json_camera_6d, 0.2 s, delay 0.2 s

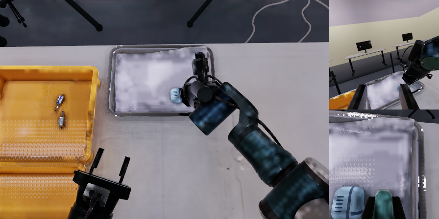R 102 -61 909, -8 -23 97, 99 -13 5, 22. L -109 103 620, 32 -92 20, 94 34 7, 47. Camera 860, 0 -39 -92
{"right": {"position": [0.102, -0.061, 0.909], "rotation": [-0.110, -0.964, -0.241, 0.991, -0.126, 0.051], "gripper": 0.022}, "left": {"position": [-0.109, 0.103, 0.620], "rotation": [0.131, -0.168, -0.977, 0.938, 0.341, 0.067], "gripper": 0.047}}

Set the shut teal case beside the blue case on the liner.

{"right": {"position": [0.103, -0.057, 0.915], "rotation": [-0.112, -0.965, -0.238, 0.991, -0.127, 0.049], "gripper": 0.000}, "left": {"position": [-0.109, 0.103, 0.620], "rotation": [0.132, -0.168, -0.977, 0.937, 0.341, 0.068], "gripper": 0.048}}
